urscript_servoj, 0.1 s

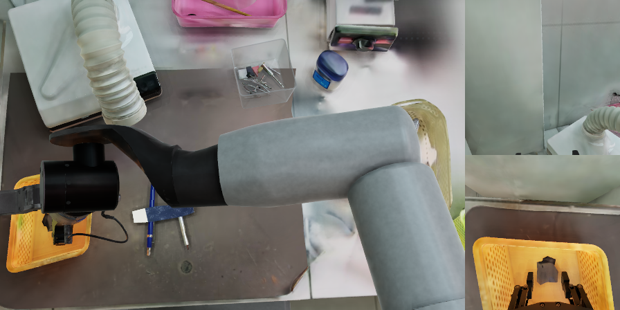R joints 78 -6 -104 -82 75 55 3, 287 205 32, 1 34 -94, 100 6 3, 40. L joints 4 13 -32 -125 -2 50 -46, 464 340 239, 93 -24 -29, -25 -97 0, 71. Camera 156 -12 856, 26 -7 -96, -5 -100 6
servoj([1.3572, -0.1124, -1.8181, -1.4235, 1.3042, 0.9664, 0.0448]) # right
rq_move(112) # right
servoj([0.0758, 0.2314, -0.5587, -2.1744, -0.0312, 0.8704, -0.8029]) # left
rq_move(0) # left

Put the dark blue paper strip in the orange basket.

servoj([1.3818, -0.1084, -1.7915, -1.4427, 1.3268, 1.0052, 0.0447]) # right
